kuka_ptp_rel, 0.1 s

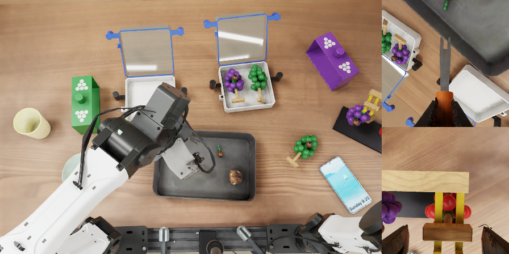R joints -47 89 66 -46 -7 -15, 259 -491 147, 33 -17 -93, -50 -87 -2, 59. L joints -40 73 64 -54 0 109, 237 64 209, 35 -29 -89, -46 78 -43, 14. Camera 28 34 902, 30 0 -95, -2 -100 -1

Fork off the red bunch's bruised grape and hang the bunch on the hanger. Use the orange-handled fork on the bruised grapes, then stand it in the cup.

R: PTP_REL {A1 -0.29, A2 -1.17, A3 1.88, A4 -3.46, A5 -0.07, A6 0.04}
R: GRIP(61.2)
L: GRIP(0.0)
